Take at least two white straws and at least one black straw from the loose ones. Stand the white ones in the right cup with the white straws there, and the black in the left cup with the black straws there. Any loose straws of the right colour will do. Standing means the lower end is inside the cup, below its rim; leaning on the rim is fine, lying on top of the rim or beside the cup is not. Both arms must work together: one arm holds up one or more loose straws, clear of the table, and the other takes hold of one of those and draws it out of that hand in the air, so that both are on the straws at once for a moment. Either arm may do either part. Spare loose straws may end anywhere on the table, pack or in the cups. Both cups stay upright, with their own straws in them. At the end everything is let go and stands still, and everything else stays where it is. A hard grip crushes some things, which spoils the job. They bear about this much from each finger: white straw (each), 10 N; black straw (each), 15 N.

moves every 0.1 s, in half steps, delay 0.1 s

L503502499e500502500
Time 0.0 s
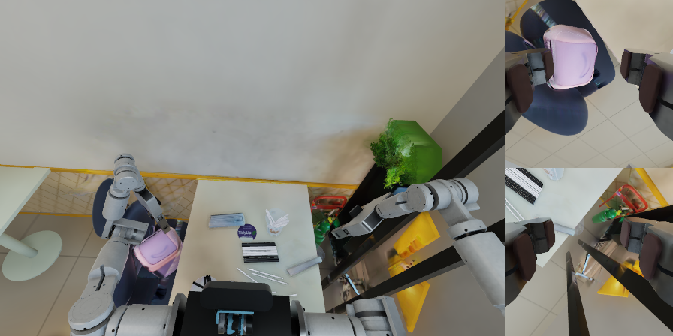C550 R608717355502595531579479558101e635617245 L395768378502600495572495431102e366726350

R501496503 L504508497496504498500e499506497
R501496503 L514518493494510495500e500512496
L525526490494514490500e501518494
L534534485491518487500e502526492
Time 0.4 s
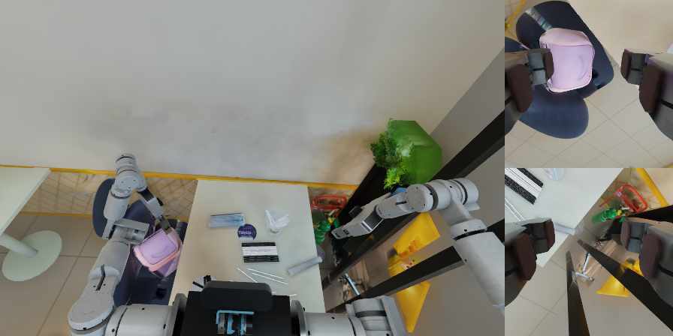C550 R608717355502595531579479558101e635617245 L398770377504600493568492427102e366727350

L544540481487522485500e504528491
L551546476486526482500e505532489
L557550474486528478500e506538487
L565552471486528473500e508544484
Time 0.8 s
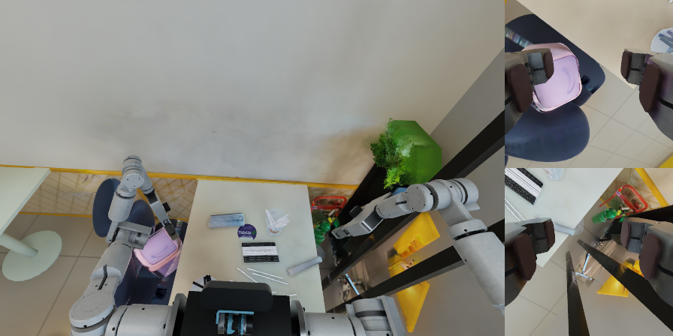C550 R608717355502595531579479558101e635617245 L409778373515597483550478417102e368733348

L572552465487530472500e509546482
L575552462489532468500e509548480
L579552460488532465500e508550477
L581550459488530464500e509550476
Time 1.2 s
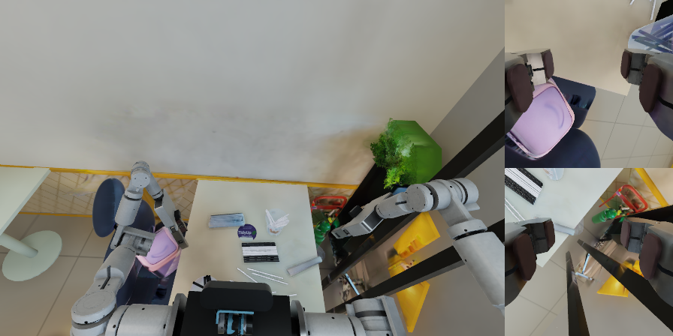C550 R608717355502595531579479558101e635617245 L426788366531590469521462410102e370743344

L581548459490528460500e511552472
L584546458492524456500e511554468
L584542458494522457500e510554465
L582540461496520456500e512550466
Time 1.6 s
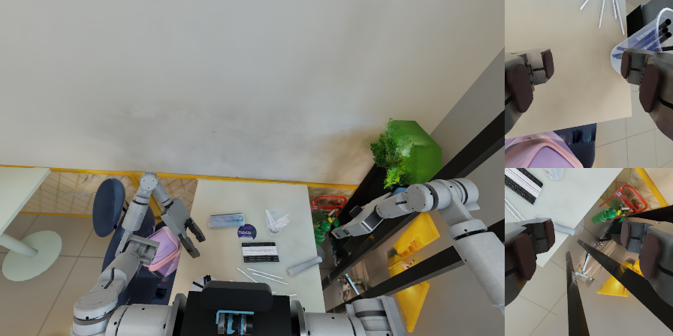C550 R608717355502595531579479558101e635617245 L445797358548576456488456411102e373754339

L580536462499516455500e511550463
L576534465499512455500e512550461
L574534471500510458500e512546461
L570532473504506460500e512542461
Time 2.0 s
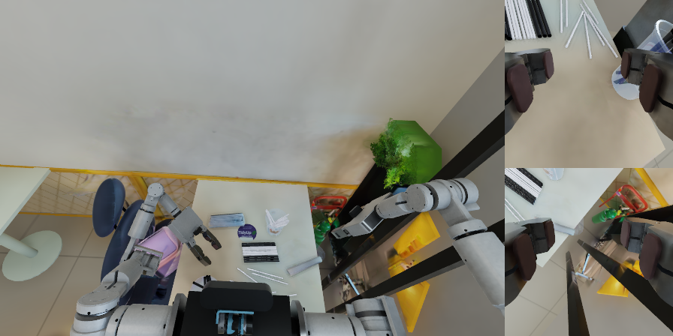C550 R608717355502595531579479558101e635617245 L463804350565556449463465414102e376764331

L564530477505502461500e510542456
L558530481504498464500e509540458
L554530484505496467500e510534460
L548530487506496469500e509532462
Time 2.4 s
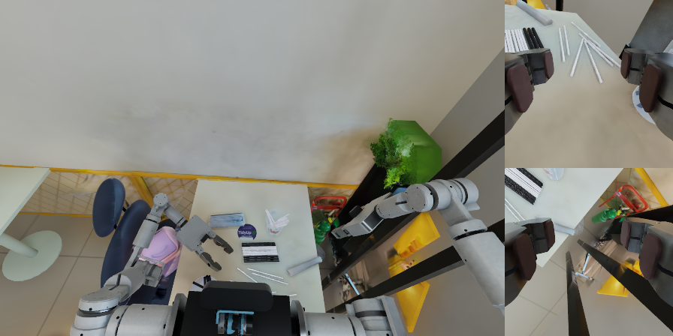C550 R608717355502595531579479558101e635617245 L478809346578537450453482414102e379772323

L541530488506494474500e508528464
L536528490507492477500e506526463
L530528492505492480500e505522467
L525526494505492485500e504518473
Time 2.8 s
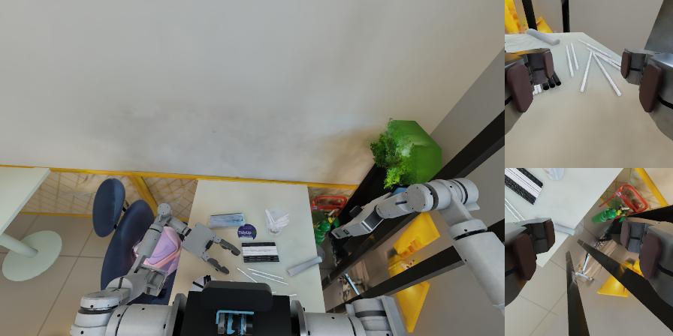C550 R608717355502595531579479558101e635617245 L488814344586523455454497411102e381778315

L518524495504492486500e505516476
L512520497502494490500e504512482
L507516499503496495500e501506489
L501512498e499504493
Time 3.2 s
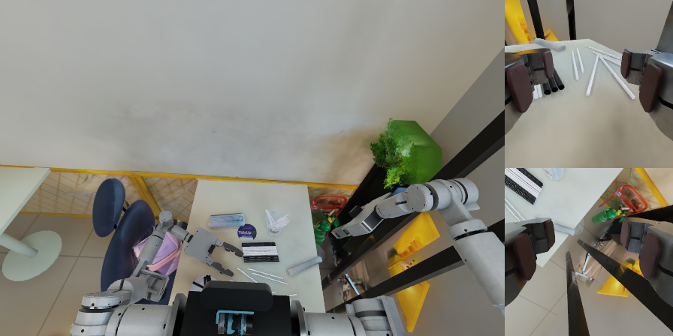C550 R608717355502595531579479558101e635617245 L492817344590516460459505409102e382781311

L496508498e497502496
L496506500
L495506502
L495506502
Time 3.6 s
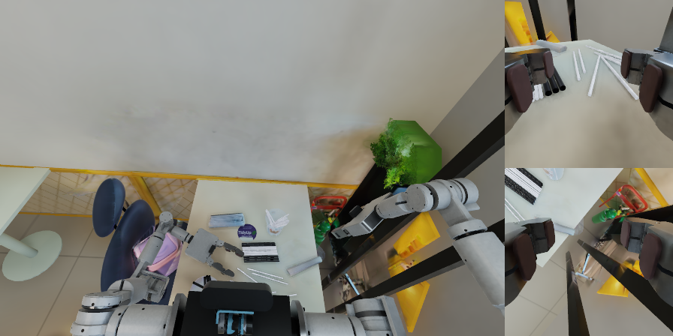C550 R608717355502595531579479558101e635617245 L493818344590516460459505409102e383781310

L494504499
L496502500
hold
L498514499499500497460
L498524499498500495460
L497520501497500496489
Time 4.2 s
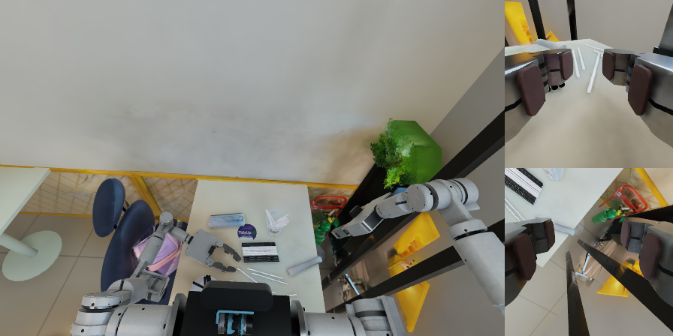C550 R608717355502595531579479558101e635617245 L492820343591515460459505409057e383781311

L497520501496500498477
L496526500495500496512
L496520500
L499516502
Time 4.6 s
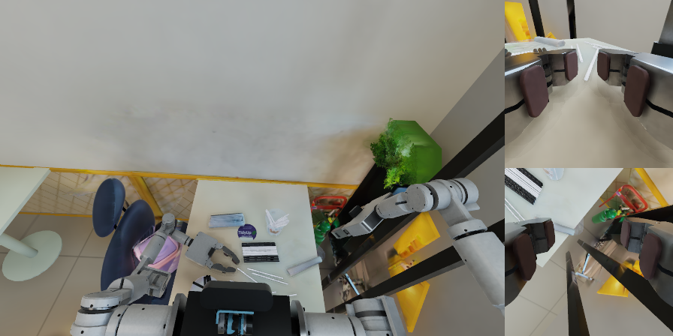C550 R608717355502595531579479558101e635617245 L491825343591511460459504409039e384779315

L500518500
L510512494
L519504489
L519502487
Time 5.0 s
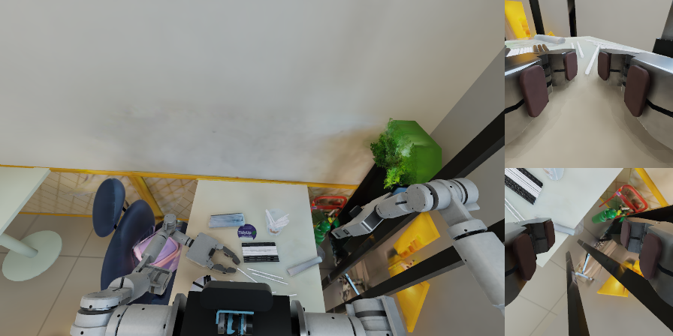C550 R608717355502595531579479558101e635617245 L493828343591511460459504409040e385778316

L514502489
L505502494500500500487
L501504498500498500491
L500506500500498500507
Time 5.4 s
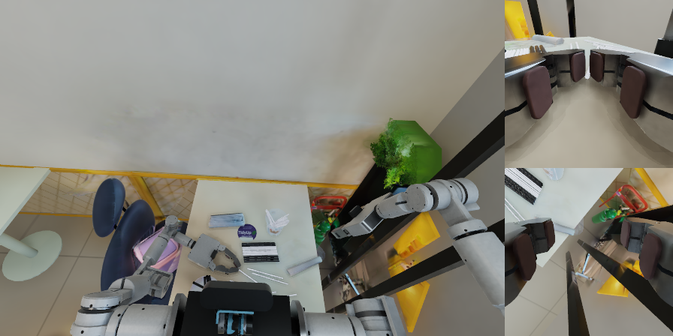C550 R608717355502595531579479558101e635617245 L495828341591511460460504409024e386780314

L500506500
L500504500500500500491
L498502499500502500494
hold
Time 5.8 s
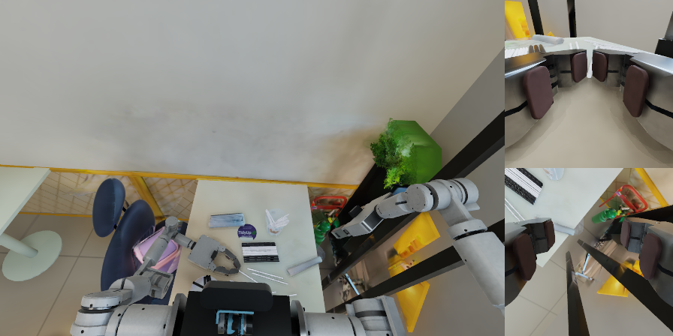C550 R608717355502595531579479558101e635617245 L496829341591510460460504409016e387780314

hold
hold
hold
hold
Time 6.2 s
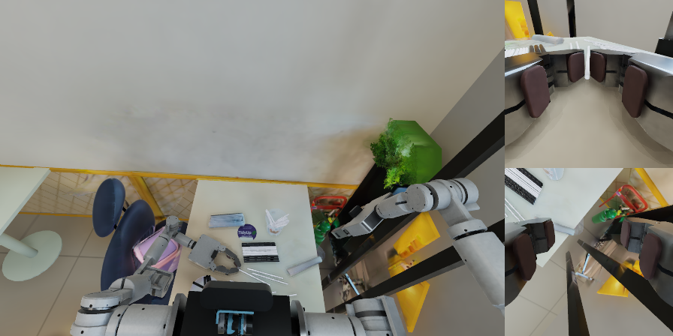C550 R608717355502595531579479558101e635617245 L496829341591510460459504409016e387779315

hold
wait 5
L500498500
L500494500
L500492500
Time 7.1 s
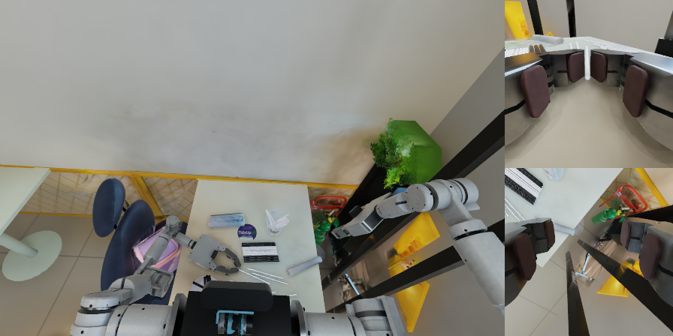C550 R608717355502595531579479558101e635617245 L496828341591510460459504409017e387779314

L500482500
L500474500
L500470500
L500472500
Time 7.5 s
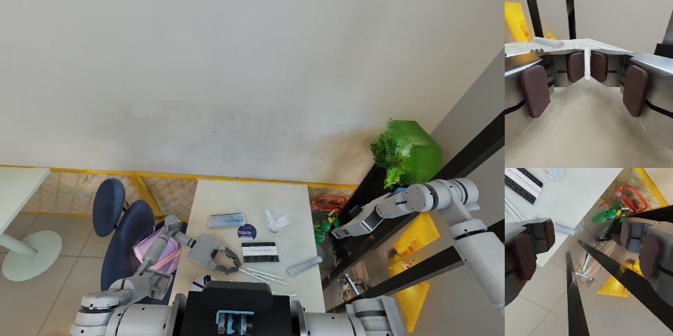C550 R608717355502595531579479558101e635617245 L496825341591511460459504409017e386781312

L500476500
L500488500
hold
hold
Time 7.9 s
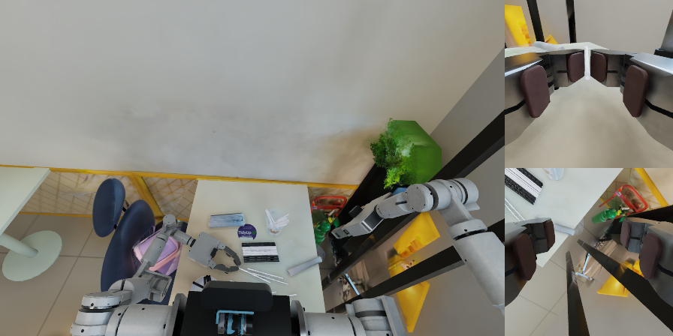C550 R608717355502595531579479558101e635617245 L496821341591511460459505409017e385782310

hold
L502486501497498496500e498506490
L505450504493492486500e498512477
L503406508488486474500e495520460
L490368513485482466500e494524446
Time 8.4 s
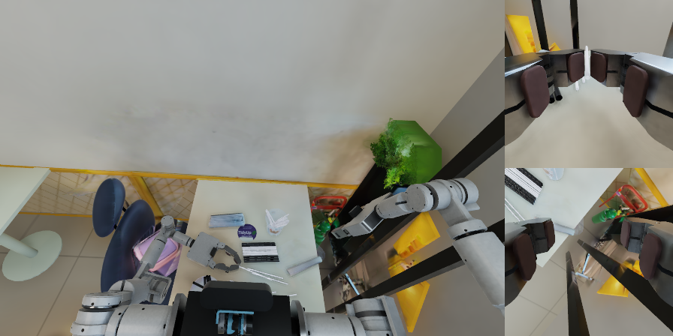C550 R608717355502595531579479558101e635617245 L496813342593502463463504407017e385783307

L467340518485480457500e495526436
L440324518483480452500e496524429
L414322515485480451500e495522422
L392330504491480454500e495520416
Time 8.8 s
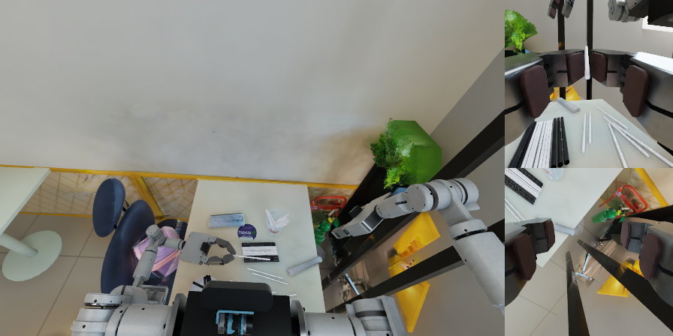C550 R608717355502595531579479558101e635617245 L487778346592468478478502403017e384788293

L379348489494482457500e495516418
L378370478498486462500e496512425
L392396471499488469500e497506437
L417424474499492478500e498504448
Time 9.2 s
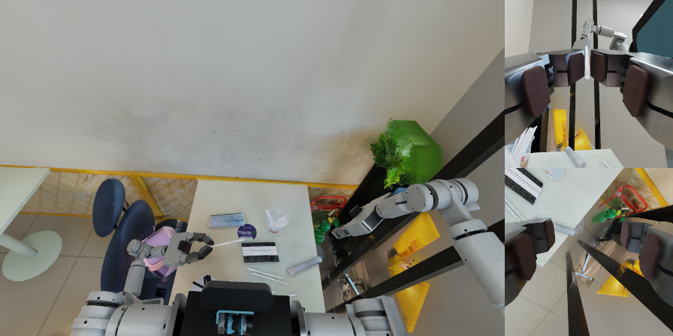C550 R608717355502595531579479558101e635617245 L462746343580441490490503401017e383791279

L451458481501496489500e498502471
L482486491e499500488
L496498498
hold
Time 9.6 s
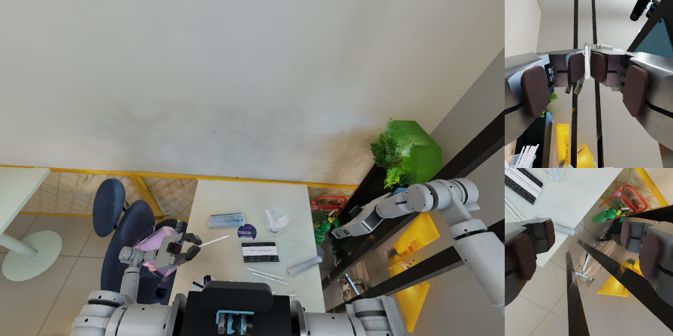C550 R608717355502595531579479558101e635617245 L453738340575435492493504400017e382792272

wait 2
R483500503500494500500e496498503
R433498510501480503500e485492513
R366498517503464508500e471484524
R310500514504450511500e456480537
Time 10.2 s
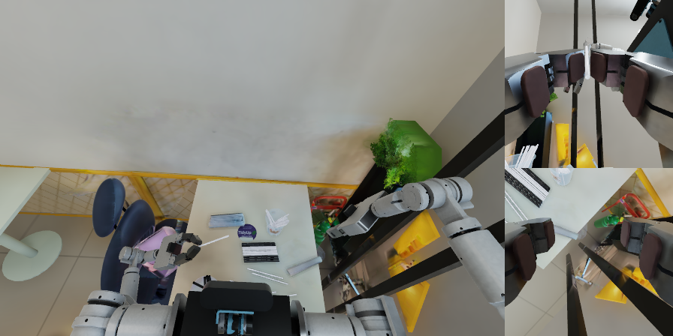C550 R598716357497595532572480566101e633616247 L453738340575435492493504400017e382792272

R267502503503440512500e444476549
R238504487504434515500e436476556
R226506466505432518500e432480559
R231506446504434520500e432486559
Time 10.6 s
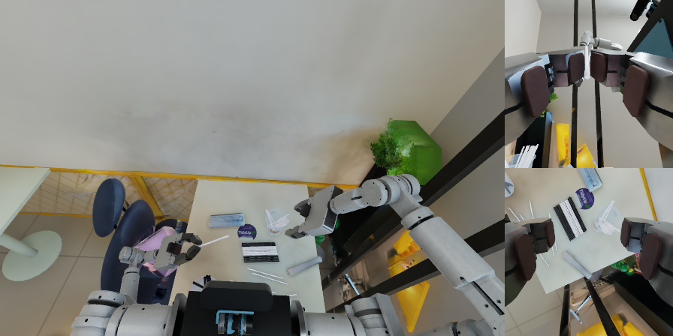C550 R547716357472592528537483591101e622612256 L453738340575435492493504400017e382792272

R251506433503440521500e434490560
R284504429503450521500e440496551
R325504431502462519500e449498542
R372504444500472513500e460500534
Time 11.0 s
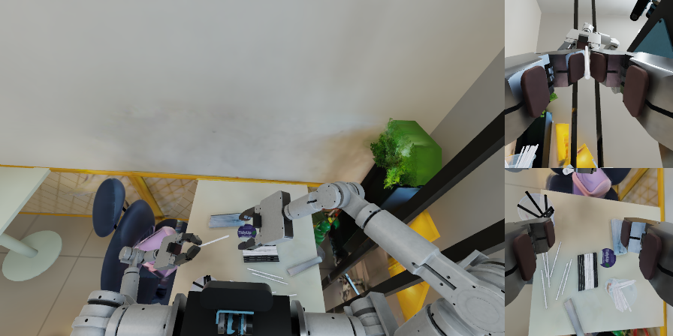C550 R497716343449585515500483598101e609610267 L453738340575435492493504400017e382792272

R426502465498484508500e475502524
R474502485498494504500e491500509
R495502496
hold
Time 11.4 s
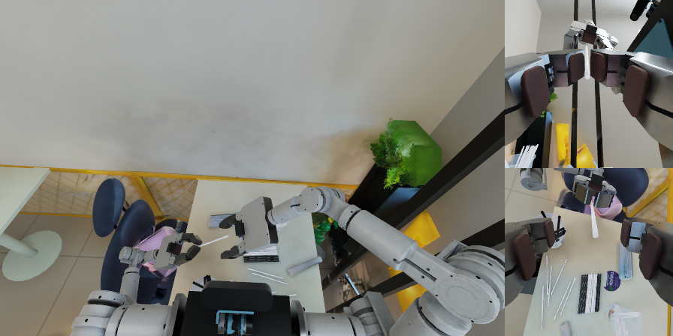C550 R483716336443582508490483598101e604610272 L453738340575435492493504400017e382792272

hold
hold
R495496506500500500460
R490492513500500500460
R490492513500500500475
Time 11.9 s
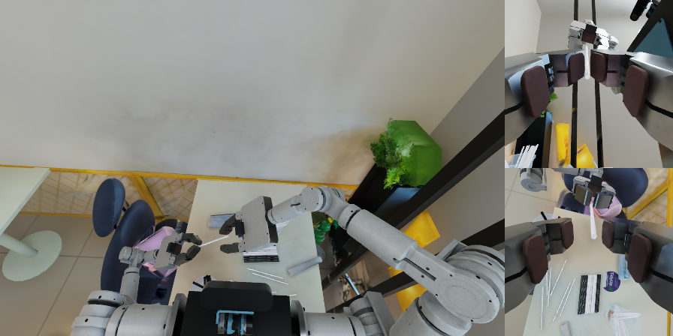C550 R482715337443582509490483598056e604610272 L453738340575435492493504400017e382792272

R494496508500500500464
R496498503
hold
hold
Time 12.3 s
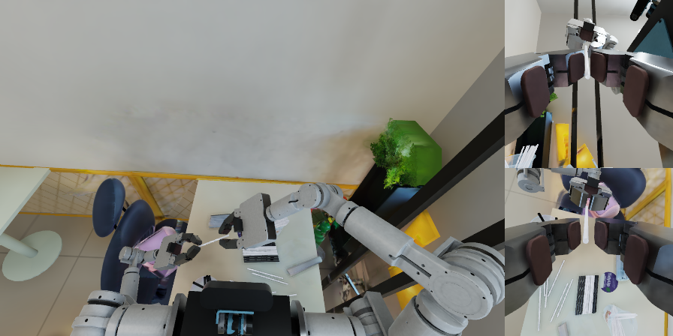C550 R481715339443582509490483598025e602610273 L453738340575435492493504400017e382792272

hold
hold
hold
R500500500500500500494
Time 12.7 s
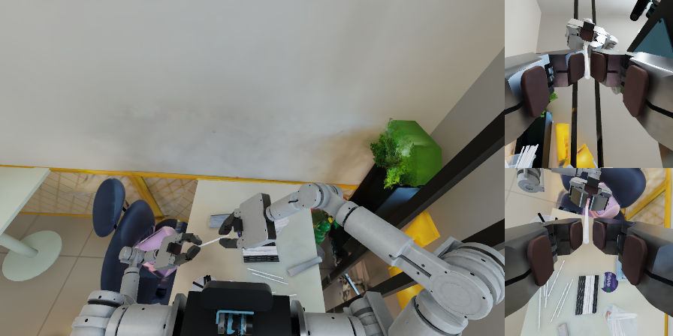C550 R481715339443582509490483598024e602610273 L453738340575435492493504400017e382792272

hold
hold
hold
hold
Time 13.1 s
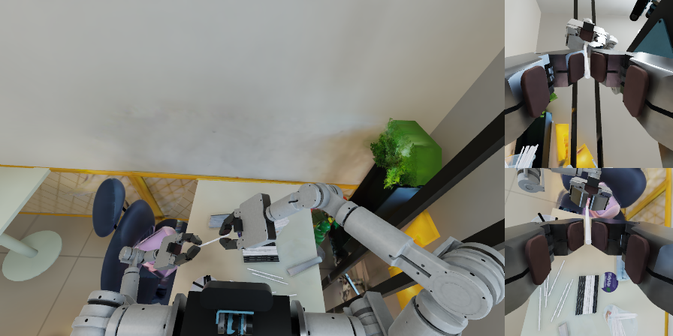C550 R481715339443582509490483598018e602610273 L453738340575435492493504400017e382792272

hold
hold
hold
L500500500500500500540
